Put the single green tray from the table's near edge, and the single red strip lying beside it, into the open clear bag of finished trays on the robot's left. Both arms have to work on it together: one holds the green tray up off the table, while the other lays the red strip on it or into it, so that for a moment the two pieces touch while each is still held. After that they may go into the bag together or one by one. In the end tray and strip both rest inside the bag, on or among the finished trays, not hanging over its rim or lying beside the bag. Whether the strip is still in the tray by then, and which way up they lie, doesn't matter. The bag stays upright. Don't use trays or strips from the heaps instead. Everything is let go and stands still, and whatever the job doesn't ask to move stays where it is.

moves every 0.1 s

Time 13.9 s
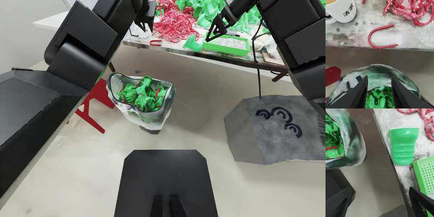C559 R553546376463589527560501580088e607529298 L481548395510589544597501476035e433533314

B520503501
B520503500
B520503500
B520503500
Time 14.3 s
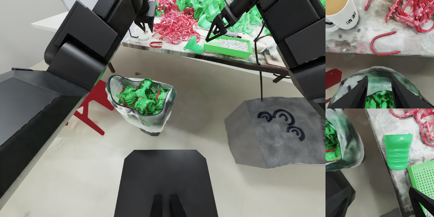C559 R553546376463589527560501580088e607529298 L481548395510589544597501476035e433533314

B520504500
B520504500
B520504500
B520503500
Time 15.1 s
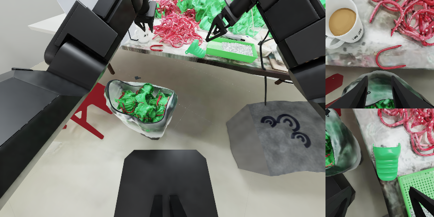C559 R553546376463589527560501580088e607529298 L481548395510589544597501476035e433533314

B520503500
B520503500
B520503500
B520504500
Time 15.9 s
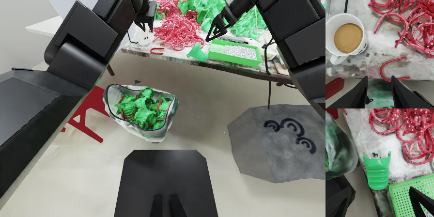C559 R553546376463589527560501580088e607529298 L481548395510589544597501476035e433534314

hold
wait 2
R495512500500498500500 L500513497500498500500
R491521500500497500500 L501524496500496500500
R492524500499497499500 L502526494
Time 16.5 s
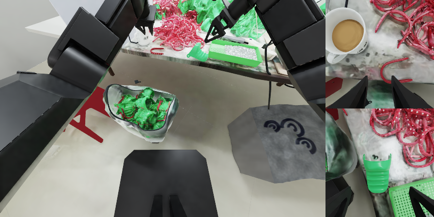C559 R551549376461588528558500581088e607529298 L481553394509589544598500480035e433536314

R493523499498498500500e502492500 L503524495e494504498
R497517500e504485499 L502514498501500500500e492496499
R508512500499501496500 L496509499502500503500
R508504502 L489505502502498502500
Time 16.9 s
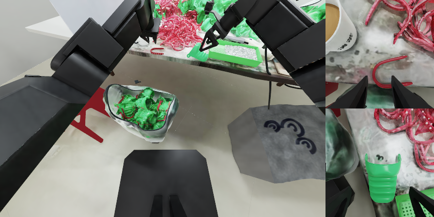C559 R549556375460588525557502582088e608528298 L485560393510589544598499478035e434538313

R502504502 L491507500
R502506501e503486499 L495509499e491494499
R502507500e504484499 L494511499e490493499
R507505500 L489507501501499503500
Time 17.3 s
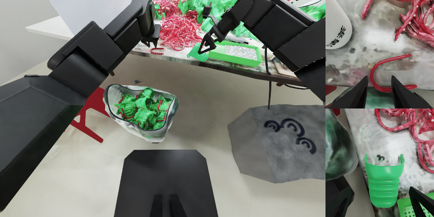C559 R549559375461588525556501583088e608525298 L485565392509590543598500479035e432537313

R505502501 L491500502
R502503501 L493499501
R503502501e501492500 L494499501e493493500
R503501500e501492500 L494498501e493492500
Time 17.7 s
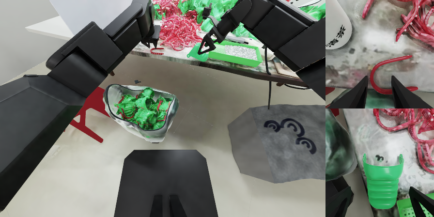C559 R549560376461588526556501583088e608524298 L485566392510590543598499480035e432537313

R505499500 L491496501
R504497501 L491493502
R503497501 L492494502
R502497501 L494496501
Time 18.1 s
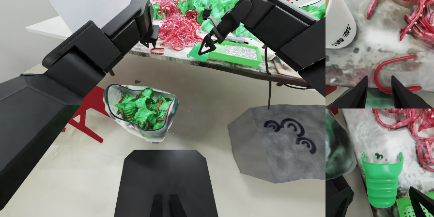C559 R549561375462589525557501582088e609523298 L484565393509590544598500480035e431536313

R502497501 L498497501
R501498501
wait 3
R499502501 L499501500
R497504502 L499502500
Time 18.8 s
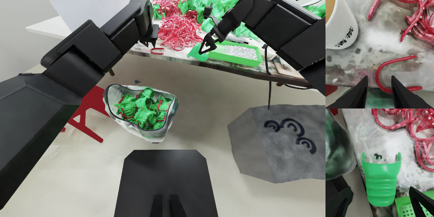C559 R549560376461589526557501582088e609523297 L483565393509589544598500480035e430535313

R495506503 L498503500
R494508504 L498504500e497492501
R492510503e493496506 L498505500e496491501
R490510503e492495506 L495502501
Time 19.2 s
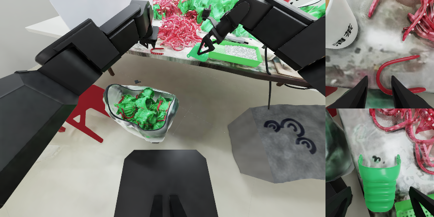C559 R549562377462588527557500582088e608523298 L483566393509589544598501480035e429534313

R494507502
R493503503 L500503500
R492505503 L499506500
R491507504 L499508500e498494501
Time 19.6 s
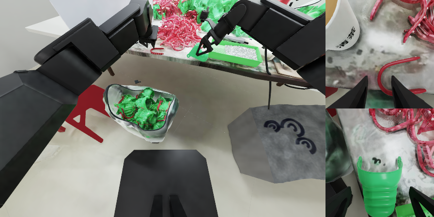C559 R548563378461588527557500582088e607522299 L482566394509589545598501480035e429533313

R491509504 L498510499e498493501
R491510503 L494507501
R493509501 L496502501
R495507500 L499505500
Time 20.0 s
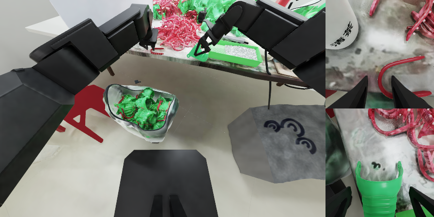C559 R546564379461588527558500582088e605522300 L482568394509589545598501480035e428532313

R496506500 L499508500
R496506500e496496503 L499511499
R496506500e496496503 L499513499e500498500
R498504499 L499516498e500499500
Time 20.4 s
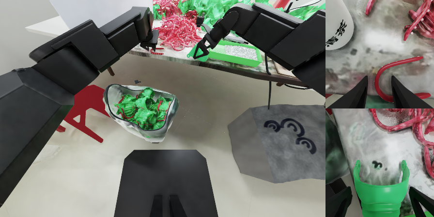C559 R546567379462589526557500582088e605522301 L483569394510589545598500479035e428532313

R500500500 L500500500500500500500
R500500500 L500500500500500500500
hold
hold
L500502500
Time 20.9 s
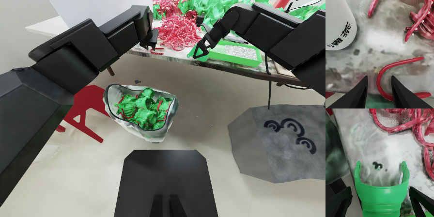C559 R545567379462589526557500582088e605522301 L483569394510588546598500479035e428531313

L500502500
L499503500
L500503500
L499503500
L499504500
L499505499e499495500
L499506499e499495500
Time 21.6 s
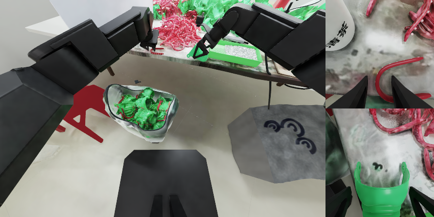C559 R545567379462589526557500582088e605522301 L483570394510588546598500479035e428531313

L498504499
L499503499
L499503499
L499503499
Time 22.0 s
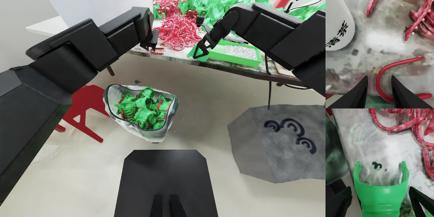C559 R546567379462589526557500582088e605522301 L483570394510588546598501479035e428530313

L500500500
L500500500
hold
hold
R500499500499500499460 L500501500500500500464
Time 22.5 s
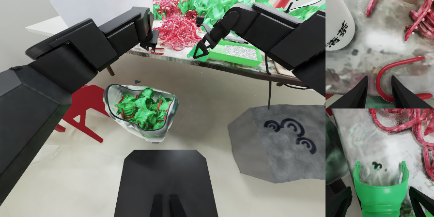C559 R546567379462589526557500582088e605522301 L483570394510588546598501479035e428530313

R500500500499500499460 L500501500500500500464
R499499501500500500460 L500501500500500500478
R499498501500500500460 L499500500500500500492
R499499501500500500460 L499500500500500500492
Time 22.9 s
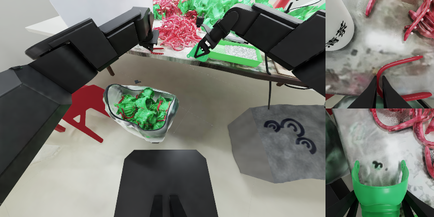C559 R546567379462589526557501582061e605522301 L483570394510588546598501478008e428530313

R499498501500500500460 L500499501500500500492
hold
R499498501
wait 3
R499494500 L499485500
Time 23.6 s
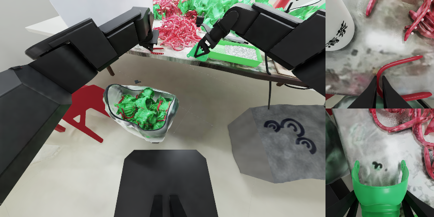C559 R545567379462589526557501582060e605522301 L483570394510588546598501478008e428530313

R499488499 L499470499
R499487500 L500466501
R492488493502499501490 L498463494503502499492
R484489485 L498466484501505498492
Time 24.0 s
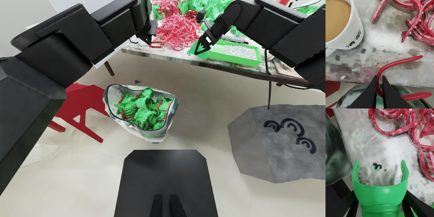C559 R544563378463589526559501581060e605520301 L481560392509589544598501479008e426524313

R478487478502498502490 L497463479502507498492
R487491484 L500469488503505499492e484477496
R485497480501498502490 L501478483503506498492e481480494
R481500476501499502490 L495486476502507501492
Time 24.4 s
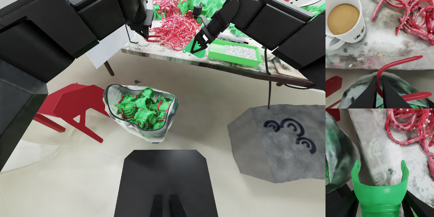C559 R537559373461587529559500581060e606520300 L479551386514589544596498474008e418519311

R473501468502497503490 L493490468501508499492
R479503475501497502490 L497494476501506499492
R479502475502497502490 L500496474500508499492e480492489
R478501475502500502490 L499496470500509498492e477490487
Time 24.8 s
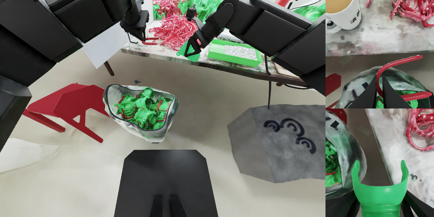C559 R528559365458585530559501581060e607523299 L476551377519589541594496467008e409518307

R472502467502497502490 L490491468502508500492
R480503475502497502490 L496488476502506499492
R479502476502497502490 L500490476502507499492
R476501474502499502490 L499491471501509498492e480489486
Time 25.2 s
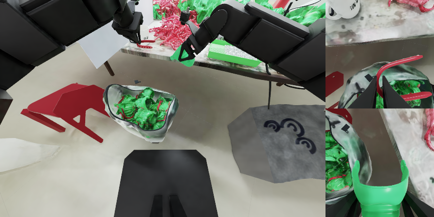C559 R521559357456584532560500580060e607525299 L472550368523589540592494460008e401516302

R468501467502497503490 L493491467501509498492e474488480
R473501473502496503490 L492490478502505501492
R475502474501496502490 L498491476501506499492
R475501474502498502490 L499491470501509498492
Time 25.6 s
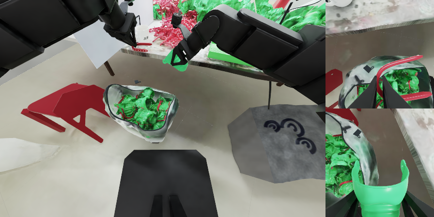C559 R511558349454582534560500580060e604528300 L469548359527589538589493454008e394514296

R468502467502497503490 L492491466502509498492e476491478
R475503472501496502490 L495494475501506499492e483489483
R476504472501496502490 L495493475501506501492
R476503473502499502490 L497491471501508499492
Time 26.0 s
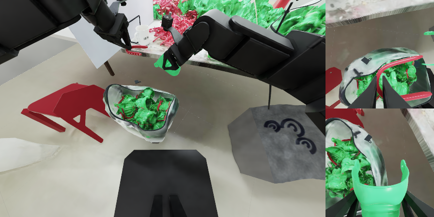C559 R503558342451579537560500580060e600531303 L465546350531588535585490448008e387511289

R469504465501497503490 L492492466501508499492
R476504471500496502490 L495493476501506499492
R478503473501496502490 L501494473501507499492
R477502474502499502490 L503496466501508498492e487493482
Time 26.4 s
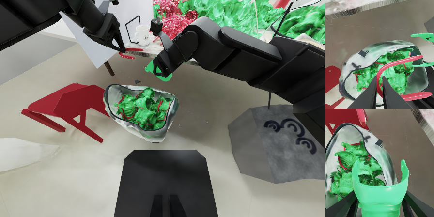C559 R494558334449577539560500580060e593533306 L463544341536587533581488442008e381511283

R469504465501497503490 L501496460501508499492e484493478
R478504472500495502490 L499497473501505501492
R490503483500496501490 L512498478501505500492
R499502493 L518500479501504500492
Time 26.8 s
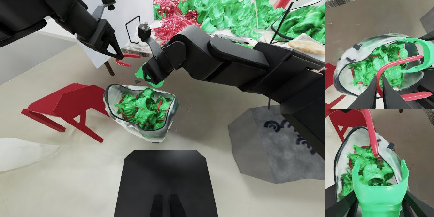C559 R486558327446575538558500582060e587535308 L462545332537588531579488440008e378510278

R498502492 L522501477501505500492
R497502491 L520501480501505500492
R496502492 L519500484501505500492
R497502493 L515503488501505500492e505495506
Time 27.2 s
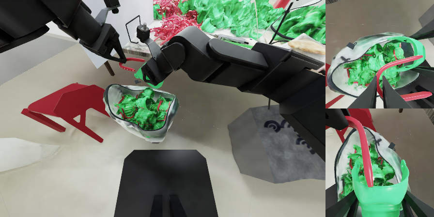C559 R486558326446575538558500582060e586535309 L466545328537587531578488439008e379510279

R499502495 L512506490501504500492e503496504
R499502495 L509507491500503501492
R499502495 L509505492501504500492
R499501495 L509507492501504500492
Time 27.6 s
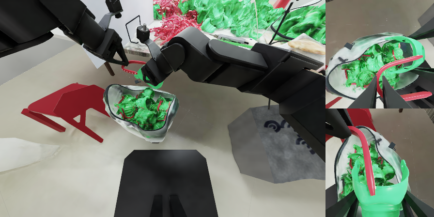C559 R485559325446575538558500582060e586536309 L467547327538587532578488439008e379509280

R499501495 L509509492500503501492
R499500497 L508509492500503501492
R499498498 L508507492500504501492
R500497499 L508505493500504501492
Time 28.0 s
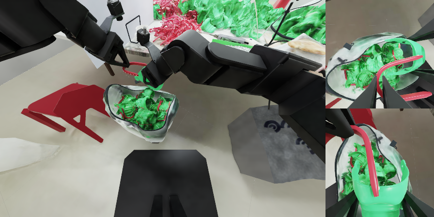C559 R486560324446576537558501582060e586536308 L468548327538587532578488439008e379510280

R500497499 L507505493500503501492
R500497500 L507505493
R500498500 L508505493499503500492
R500498500 L507505494499503500493
R500497501 L504504495
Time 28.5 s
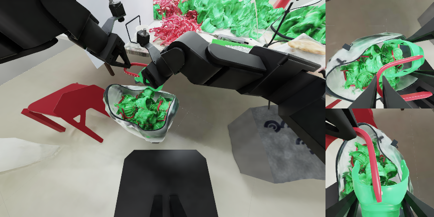C559 R485561324446576536557501582060e586537308 L469549327539586532577489438008e380510280

R500497501 L503503495
R500497502 L503503496
R511503493500501499490 L493505504
R521510484 L483508511499501501492
R518511485 L479508514499497502493
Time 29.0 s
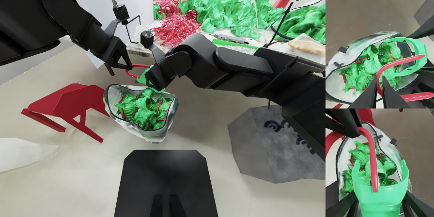C559 R489560321446575538557499582060e589537307 L469551326540587529573489432008e379511280

R511514486496500496490 L479519515500493503493
R506516486494500493490 L489526511502495502493
R504517485494500492490 L492535506500496503493
R502516485494500493490 L493535506501496503493
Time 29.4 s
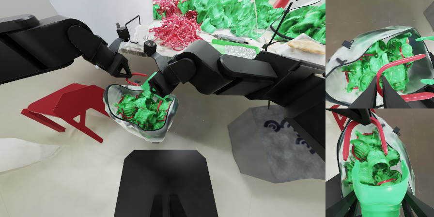C559 R492564316451580534558501582060e589537307 L465563329535588532576493436008e379515280

R501514486495500493490e490486507 L495533506502496503493
R501513487495500493490e490482508 L496534505501496503493
R502512488496499492490 L499534504501498503493e505522505
R501514489496500493490 L500534505502499502493e506524505
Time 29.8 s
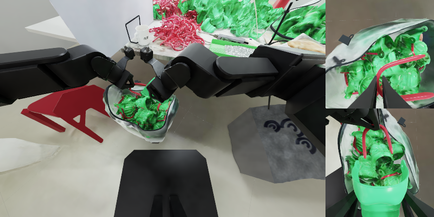C559 R492566312456584531558500582060e586532309 L464575329530589535578498437008e380521282

R502517489495500494490 L500535505500497501493
R501516492496500495490 L497532508501497502493
R503517495497500496490e494491503 L498533507
R502518495497500496490e494490504 L496534505
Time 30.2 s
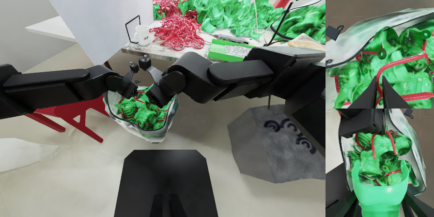C559 R491571308459587527557501582060e583532310 L465591329529589535579499439008e383529283

R505515498498501495490 L496529506
R502513499499501497490 L497522507
R502514499 L497517507e503513499
R502514499498501498490 L496514507e502512499
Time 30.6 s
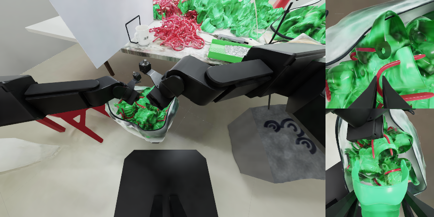C559 R492572308460587528557499582060e583530311 L465601328528589535579499438008e384534284

R502512500 L497508507
R503513500497501498490 L497502511503498501493
R503513500498501497490e499500500 L497502511503498501493
R504513501498502497490e499499500 L499505507
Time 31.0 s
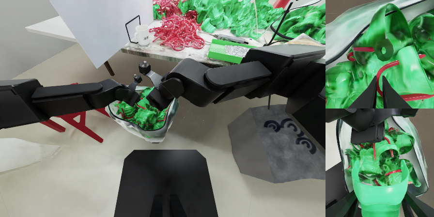C559 R491574308460587528556500583060e582531311 L465604329528589535579499439008e385537284

R504513501497502497490 L497506506
R503510502498501498490 L497506507
R504511502498502498490 L497506508
R505510503498503497490 L497504507
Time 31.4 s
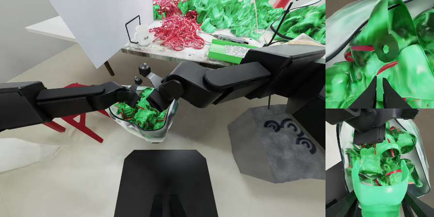C559 R491574307459587528556500583060e582531311 L465607329528589535579499439008e385538284

R505510502498502497490 L496500507
R504509502498502497490 L497498507
R504510502498502497490 L496498507
R503507503 L496498507
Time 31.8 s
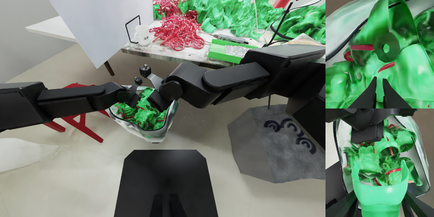C559 R492576308461588528557499582060e582531311 L465607329528589535579499439008e385538284

R502504502 L497498507
R501502501 L497498507
R501502500 L498498505
L498498504
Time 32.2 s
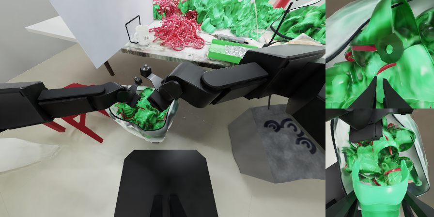C559 R492576308462588528557499582060e582531311 L464607329528589536579500439008e385538284

L499498503
L499499502
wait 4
L500499500500500500516
L500499500500500500516
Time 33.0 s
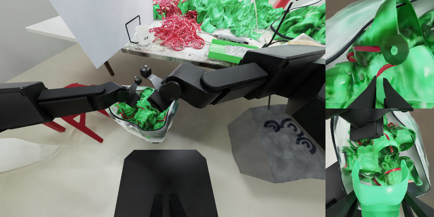C559 R492577308462588527557499582060e582531311 L464607330527589536580500440009e385538284

L501499500500501500513
L503498498
L502498498
L502499499
